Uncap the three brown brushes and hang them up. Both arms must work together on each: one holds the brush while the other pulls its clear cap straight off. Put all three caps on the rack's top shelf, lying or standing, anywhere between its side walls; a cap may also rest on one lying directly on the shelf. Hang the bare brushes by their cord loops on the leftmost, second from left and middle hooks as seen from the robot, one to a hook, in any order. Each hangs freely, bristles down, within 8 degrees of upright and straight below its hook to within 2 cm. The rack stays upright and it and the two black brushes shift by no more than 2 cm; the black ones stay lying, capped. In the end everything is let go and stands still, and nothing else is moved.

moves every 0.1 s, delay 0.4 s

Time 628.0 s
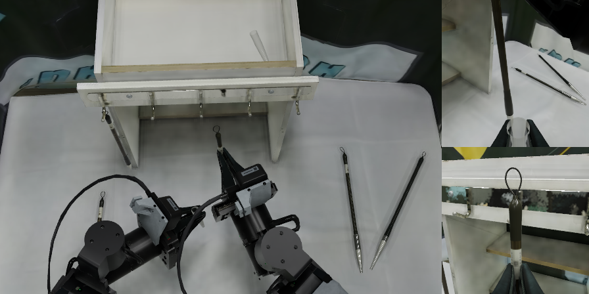C567 R504689329462487592592504538006 L496712312580524555559484421012

R495512503503512499495 L482478506499492504490
R496511503504513500495 L481480507497492505490
R492513503504515500495 L478473510498490505490
R492515502503511499495 L482477508499492504490
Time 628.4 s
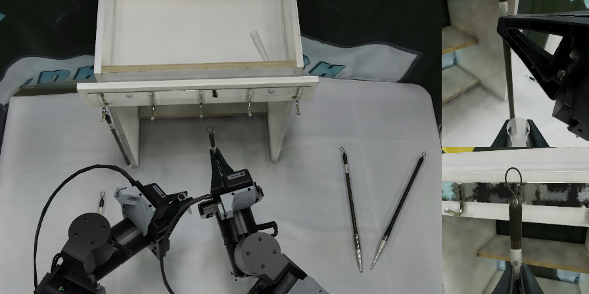C567 R502691331472483595596504529006 L491704314575525561565486426012

R494516501502511498495 L482477506499492503490
R497512501503511499495 L481479507498491504490
R494513501503511499495 L477472510498490504490
R494515500501508498495 L482478508499492503490
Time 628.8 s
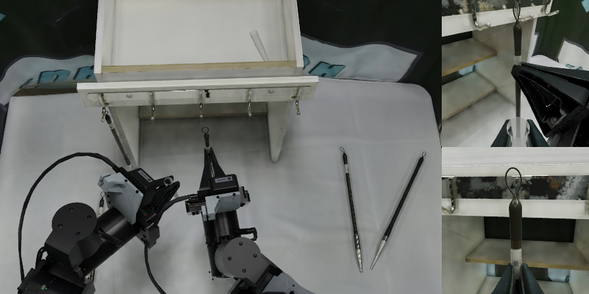C567 R498694332486480597599504515006 L485692318568526569573489432012

R497513499500505497495 L482480508498492504490
R499509499500502497495 L482484509497491504490
R498508499500501497495 L479476512497490505490
R496509500499500496495 L483483511498492504490
